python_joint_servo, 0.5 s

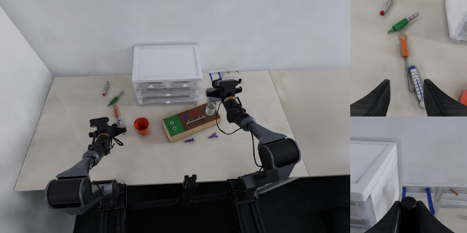R joints 6 87 -44 15 -25 -11, 442 -216 252, 97 11 -23, 11 -99 -1, 15. L joints -3 71 -16 -12 -12 7, 298 311 127, 78 6 -62, 11 -99 4, 35. Camera -159 30 990, 50 -3 -87, -5 -100 1
right.servo_j([0.106, 1.515, -0.775, 0.263, -0.437, -0.189])
right.gripper.move(0.015)
left.servo_j([-0.048, 1.240, -0.285, -0.216, -0.208, 0.128])
left.gripper.move(0.035)

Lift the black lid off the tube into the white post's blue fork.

right.servo_j([0.075, 1.592, -0.881, 0.318, -0.382, -0.237])
right.gripper.move(0.009)
left.servo_j([-0.101, 1.639, -0.431, -0.329, -0.464, 0.143])
left.gripper.move(0.024)
